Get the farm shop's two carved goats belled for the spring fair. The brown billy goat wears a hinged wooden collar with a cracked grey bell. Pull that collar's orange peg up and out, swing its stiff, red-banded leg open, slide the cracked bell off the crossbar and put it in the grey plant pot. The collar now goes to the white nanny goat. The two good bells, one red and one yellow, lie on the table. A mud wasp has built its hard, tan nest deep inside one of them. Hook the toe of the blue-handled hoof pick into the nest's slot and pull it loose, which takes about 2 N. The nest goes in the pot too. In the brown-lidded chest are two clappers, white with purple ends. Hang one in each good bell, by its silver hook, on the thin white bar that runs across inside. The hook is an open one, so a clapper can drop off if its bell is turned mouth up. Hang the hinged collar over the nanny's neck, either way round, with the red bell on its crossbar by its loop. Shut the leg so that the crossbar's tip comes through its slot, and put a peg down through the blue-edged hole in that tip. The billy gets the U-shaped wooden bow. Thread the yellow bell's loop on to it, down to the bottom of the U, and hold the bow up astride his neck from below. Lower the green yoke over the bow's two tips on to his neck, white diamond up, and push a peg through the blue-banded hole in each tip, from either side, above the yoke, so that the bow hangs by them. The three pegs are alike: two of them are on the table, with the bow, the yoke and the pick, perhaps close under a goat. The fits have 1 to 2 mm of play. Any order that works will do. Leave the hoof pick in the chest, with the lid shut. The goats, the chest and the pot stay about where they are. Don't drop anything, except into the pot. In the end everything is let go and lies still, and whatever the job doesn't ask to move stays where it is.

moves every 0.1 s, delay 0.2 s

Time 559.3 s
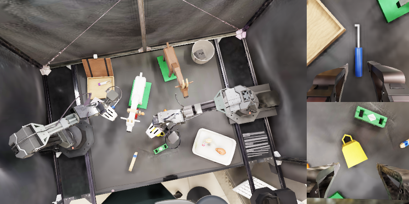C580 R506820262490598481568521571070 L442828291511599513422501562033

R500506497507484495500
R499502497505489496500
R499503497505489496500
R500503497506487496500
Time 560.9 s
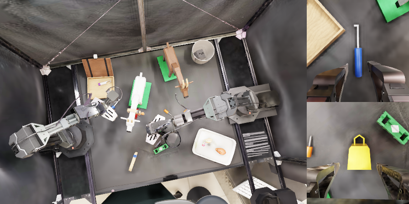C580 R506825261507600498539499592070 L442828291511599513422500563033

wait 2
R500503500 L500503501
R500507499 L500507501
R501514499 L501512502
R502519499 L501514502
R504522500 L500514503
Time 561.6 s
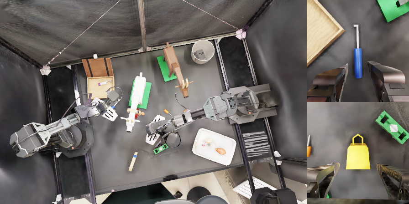C580 R505826260505600498539500592070 L443830291511599513422500563033

R505517501 L500510502
R505516501 L499508502
R505514501 L499508502
R505515501 L499508502
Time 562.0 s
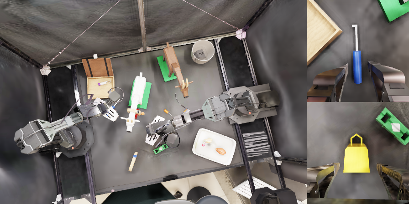C580 R505830260505600498539500592070 L444834291511599513423500564033

R505516501 L499508502
R505513501 L499506502
R505512501 L498506502
R505511502 L498505502
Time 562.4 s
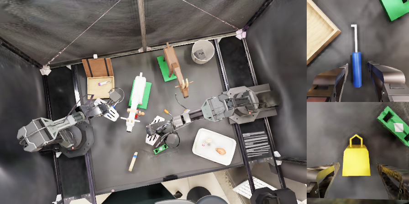C580 R505833260505600498539500592070 L444837291511599513423500564033

R505509501 L498504502
R505508502 L498501502
R505507502 L498500502
R505507502 L498500502
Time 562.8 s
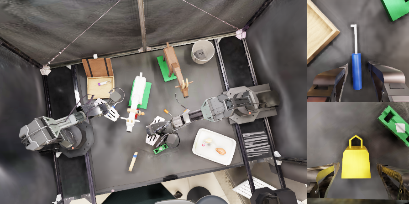C580 R505834260505600498539500592070 L444838291511599513423500564033

R505507501500500498495 L498500502500498500495
R503504501500499498495 L498500501500498500495
R502503501500499499492 L499500501500499500492
R501501501500500499492 L499500500500500500492
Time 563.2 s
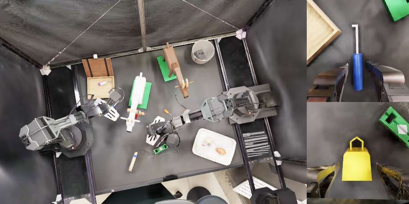C580 R506835260506600498539500592067 L444838292511599513422500563031

R500500501500500500492 L499500500500500500492
R500499501500500500492 L500500500500500500492
R500500501500500500492 L500500500500500500492
R499500501500500500492 L501499500500500500492
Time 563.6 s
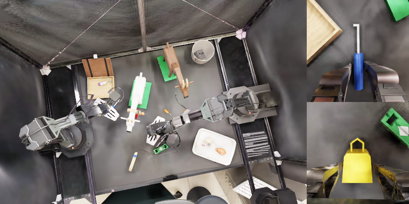C580 R507836260507600498539499592055 L443838292510599513422500562019

R500500501500500500492 L500500500500500500493
R500500501500500500492 L501500500500500500493
R500500501500500500495 L501500500500500500495
R500500501500500500495 L501500500500500500506
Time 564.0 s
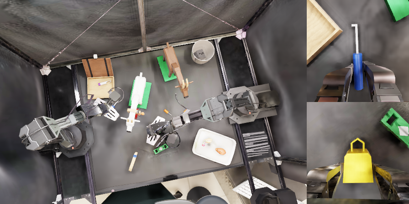C580 R507836260507600498539499592050 L443838292510599513422500562015

R500499500500500500506
hold
hold
hold
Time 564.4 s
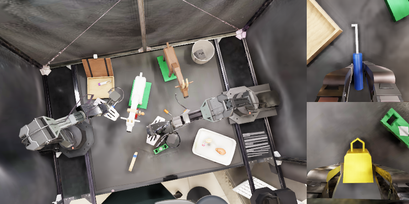C580 R507836260507600498539499592050 L443838292510599513422500562015

hold
R500495500500500500490 L500494500500500500490
R500491500 L500489501
R500479500 L502476501
R500468499501500502490 L505465503499500498490
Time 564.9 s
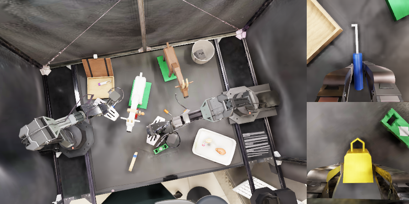C580 R507836260508600498539499592050 L442837291509599512421499562015

R501460496505501505490 L509456504495498497490
R503456493507501509490 L513452506490495496490
R507462488510500511490 L515452508487493495490
R512468487511499511490 L516453508486493494490
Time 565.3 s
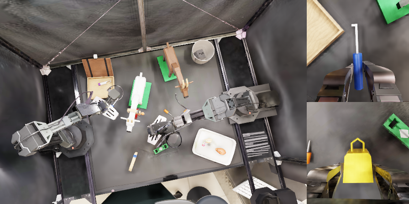C580 R509828261507600504540494591050 L444825292510599506420504560015

R511476489510499510490 L514461506489494494490
R511477491510499510490 L514461505489494494490
R511476493510499510490 L516459505488495494490
R510477492509499509490 L514463506489495495490
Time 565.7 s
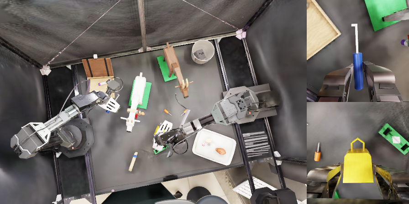C580 R513822258499599515540486590050 L448813293514599493416516552015

R512477492509499510490 L515463504489495495490
R514477493511500510490 L518460503488495494490
R512477493509499510490 L516464502489496495490
R512477492510499510490 L517464502488495495490
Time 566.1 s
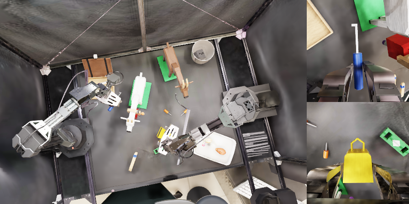C580 R518816256488595529543478588050 L453800294521595478414528542015

R514477494511499510490 L520461501487495494490
R513480494509499509490 L518465500489496494490
R513478494509499510490 L520465499489496494490
R514477494510499511490 L522462498487495494490
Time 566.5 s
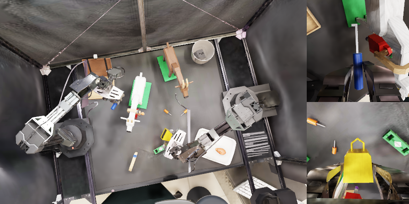C580 R523811254480589541544471585050 L459789294526590465413538532015

R512479495509499509490 L519467499489496494490
R514479495510499510490 L521467496488496494490
R515477496511500511490 L525465494486495494490
R512480496509499509490 L521471494489497494490
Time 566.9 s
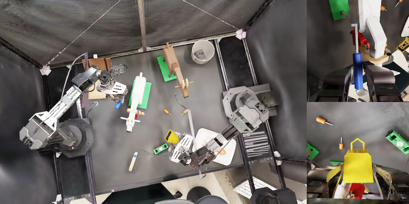C580 R528806253472582550547466582050 L465780293532584455413545522015

R513479496510498510490 L523473491489497494490
R514478499511499511490 L528471487486497493490
R511480499509499509490 L524476489489498494490
R511479498509498510490 L526477484488498493490
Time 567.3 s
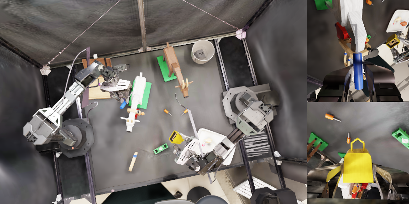C580 R533801252464570561552461576050 L473771291540573444414551506015

R511478501510499511490 L530476480486498493490
R509481502509499509490 L526479483488498494490
R508480503509499509490 L528479481488498493490
R507478506510499511490 L531478479486498493490
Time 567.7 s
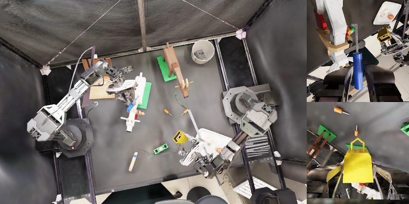C580 R538796252457559568555457572050 L481766286545561435417555494015

R506480506509500510490 L527480481488498493490
R503479510510500510490 L529480479487498493490
R500476516511500511490 L532479479485497493490
R499478515509500509490 L527482480487498494490
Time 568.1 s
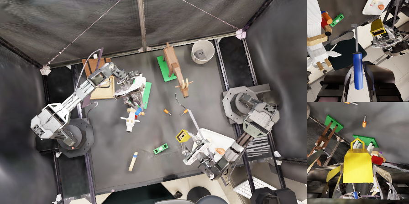C580 R540791254452546574560455566050 L491762281550548428420557482015

R495477518509500509490 L528482479486498493490
R491477524510500510490 L531481478484497493490
R491480522508500509490 L527484480486498494490
R492484519506501507490 L528486479485498494490
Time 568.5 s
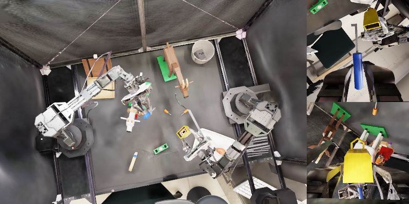C580 R540785259449534579563453562050 L500758275555535424423557470015

R493487514504501505490 L530486479484497494490
R494489510503500504490 L527487481486498495490
R496491507502500503490 L524489483487498495490
R497494504 L521490486489498495490
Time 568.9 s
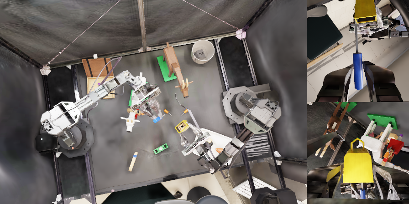C580 R537781265448526581567453558050 L510756270559519422427554458015

R498495502 L519490487490498496490
R498495501 L515490488492499496490
R498495501 L512491490493499496490
R499496501 L509491492495499496490
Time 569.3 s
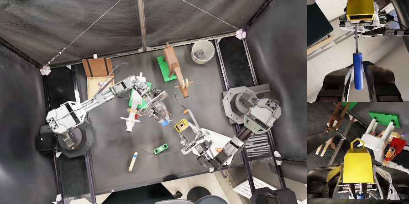C580 R537780266448524582567453557050 L518755266562507422430549448015

R499497501 L507491493496499496490
L506490493496500496490
L506491492496500497490
L506491493497500496490
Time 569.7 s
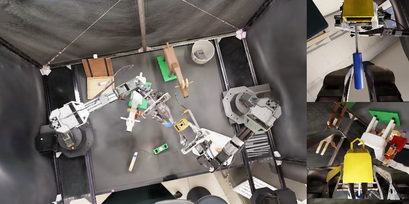C580 R536780267447524582568454557050 L521755264563502422431547445015

L506491493497500496490
L504490495498500496490
L501489495499500496490
L500488496500500496490
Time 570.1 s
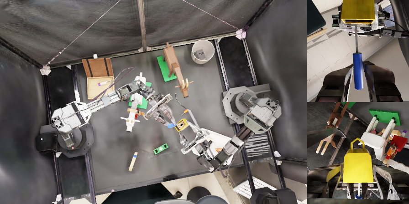C580 R536779267447524582568454557050 L524756263564499423431545443015

L499489496500500496490
L499489495500501496490
L499488495500501496490
L498490496
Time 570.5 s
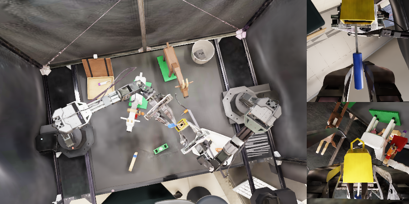C580 R536779267447524582568454557050 L524756263564498423432545442015

L498492498
L498493499
L499494499
L499496500
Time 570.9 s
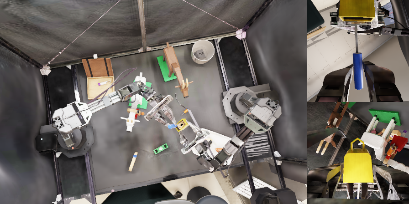C580 R536779267447524582568454557050 L524755262563497423432546442015

L499496500
L499498500
hold
hold
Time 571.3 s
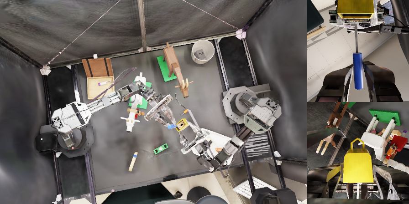C580 R536779267447524582568454557050 L524754262563496423433547443015

hold
L502503500
L504506500501499499490
L506508500502499498490
L507511501
L507514501500499499490
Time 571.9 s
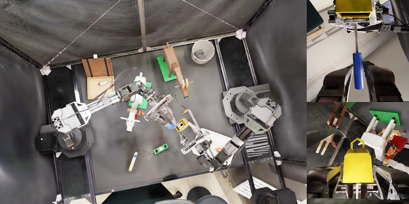C580 R536779267447524582568454557050 L524753262564496423434549443014

L506513501
L506514500
L506516500499499501490
L506516500
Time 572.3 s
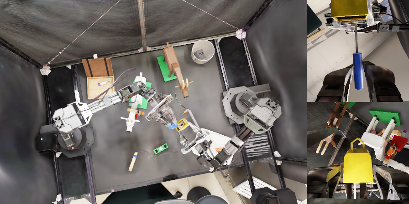C580 R536779267447524582568454557050 L525754262564495423436553444014

L504514500
L503514500
L502512500
L502512500
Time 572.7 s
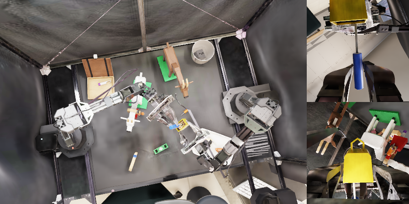C580 R536779267447524582568454557050 L526755262564495424437554443014

L502512500499500503490
L501509499
L501506499
L500504500
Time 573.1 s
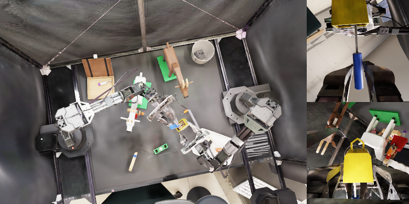C580 R536779267447524582568454557050 L527757262565495424437553443014

L500502500
hold
hold
hold
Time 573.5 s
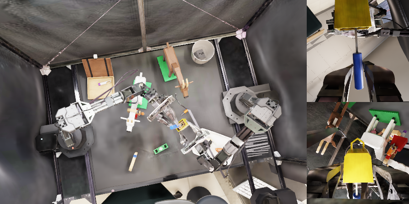C580 R536779267447524582568454557050 L527758262565496424436552443014

L500501501
hold
L501502501
L501503501
L501503501
L501502501
L502502501
L502502501
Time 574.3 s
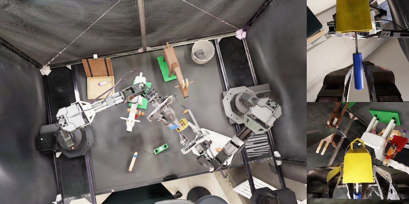C580 R536779267447524582568454557050 L527760262565496424436552443014

L502502502
L502500501
L502501501
L503502501
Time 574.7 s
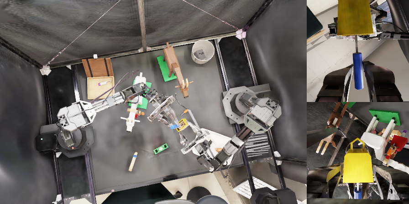C580 R536779267447524582568454557050 L528761263565496424436551443015

L504504501
L504504501
L504502501
L504502501
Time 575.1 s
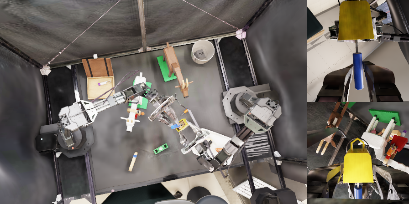C580 R536779267447524582568454557050 L528763263565496424436551443015

L500500500500500500490
L500500500
hold
hold
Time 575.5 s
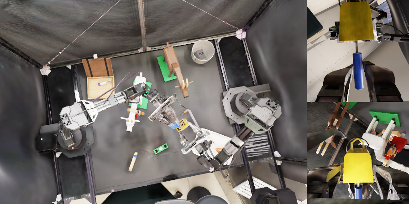C580 R536780267447524582568454557050 L528763263564495424436551443015

L500500501
L499500500
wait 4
L498500499
L497501498
L498501498
L498501499
L499501499
L499502499
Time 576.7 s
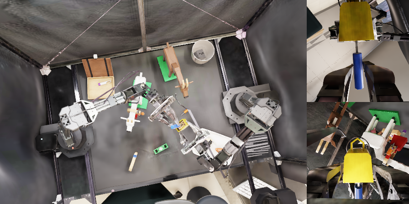C580 R536779267447523581568454557050 L528763263565495424436551442015

L498500499
L497500498
L496496498
L495493497
L495491498
L494488498
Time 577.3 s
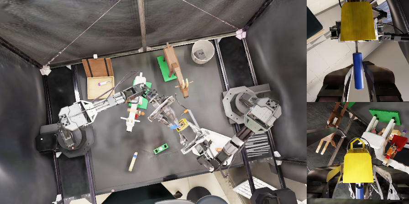C580 R536779267447523582568454557050 L527763262565496424436551443015

R501502500 L494487498
R502502500 L493485498
R502502499 L494486498
R502501500 L495488498
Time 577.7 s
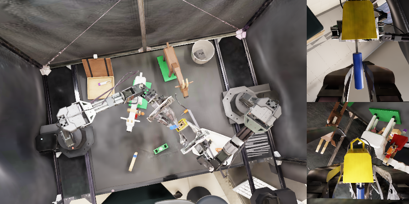C580 R536779267447523581568454557050 L527762262565497424436551443015

R501502500 L496491499
L497491500
L498493500
L499495501
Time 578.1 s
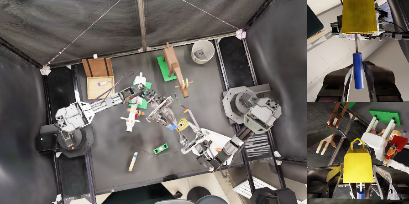C580 R536779267447524582568454557050 L526760262565496424435551443015

L500497501
L500498501
hold
hold
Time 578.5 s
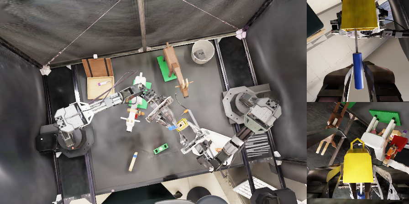C580 R536779267447524582568454557050 L525759261565496424436551443014

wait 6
L502499502
L503499503
L505497504
L506497505
L506499505
L505502504
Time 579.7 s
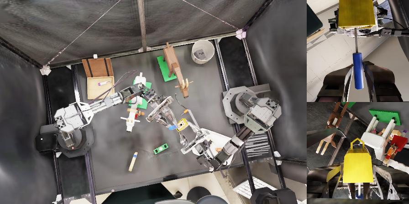C580 R536779267447524582568454557050 L526758262564496424436551443014

L504504504
L503505504
L503506504
L503506504
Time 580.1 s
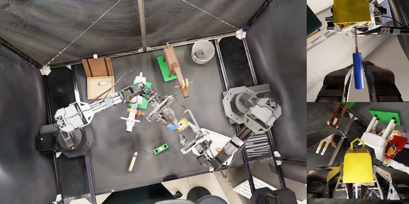C580 R536779267447524582568454557050 L526757262564495424436552443014

L501502502
L499498500
L496492499
L494488498
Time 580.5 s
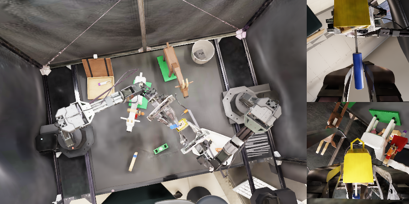C580 R536779267447524582568454557050 L527758263565496424436551443014

L491483497
L488478496
L491483497
L494490497
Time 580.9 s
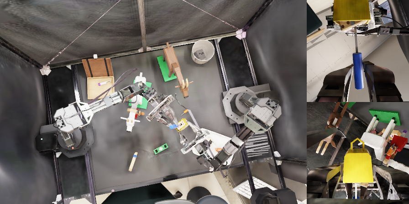C580 R536779267447524582568454557050 L525754262564496424435550443014

L496496498
L496497499
L496498499
L497497498
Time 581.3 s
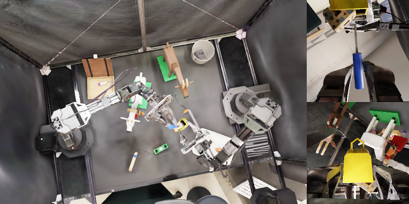C580 R536779267447524582568454557050 L525752262564496424436551443014

L498499499
L498499499
hold
hold
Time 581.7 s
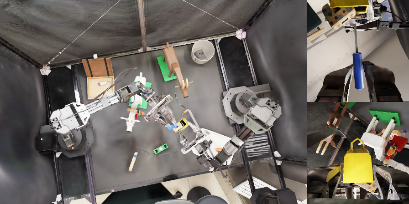C580 R536779267447524582568454557050 L524751262564496424436551443014

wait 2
R505505503 L499495499
R510510505501501501490 L497492499
R519516513502502501490 L492489502502501500490
R526518517503503501490 L488490504504502499490
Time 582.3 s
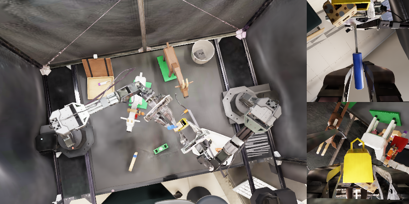C580 R537781268448523582569454556050 L523750261564496424436551443014

R525515517503502501490 L488491505505502499490
R525509522502503502490 L485498509508503498490
R527505526502503503490 L481503511511504498490
R526503527502504503490 L480505514512504497490
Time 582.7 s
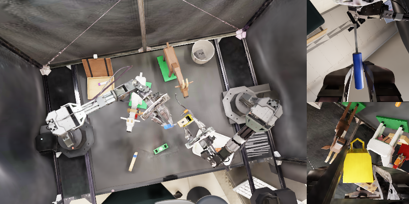C580 R546787274450519585572454552050 L519749263562500422434553447014

R525501529502504502490 L479506515513505497490
R524499532502504502490 L478508515514506497490
R523498533502504502490 L478509514514506497490
R523497534502505502490 L478509515514505497490
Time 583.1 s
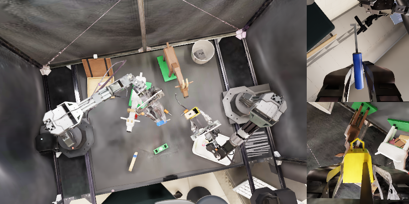C580 R554787285454516587576456548050 L511752267557510419432560459014

R524497537502506502490 L478509515514505497490
R523497537502506502490 L478509515514506497490
R523499538503506502490 L478510516514506497490
R522500539503506502490 L478510516514506497490
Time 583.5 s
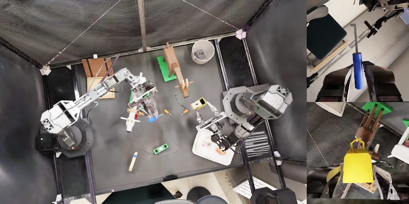C580 R562785296458513590580458543050 L502756272552521417431567473014

R521501539503506501490 L478510517514505497490
R518502540503506501490 L478510517514505497490
R515503541503506501490 L478511517515506498490
R513504540503506501490 L479510517514506498490
